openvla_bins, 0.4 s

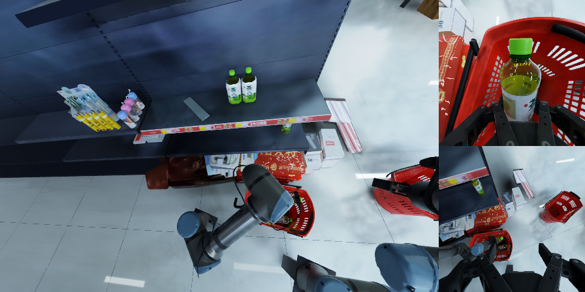R 561 134 475, 35 9 93, 90 25 -36, 87. L 504 416 1109, 44 40 80, 2 89 -46, 57. Camera 1596, -19 -51 -84

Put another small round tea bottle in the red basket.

128 128 128 128 128 128 255 142 187 197 124 122 171 123
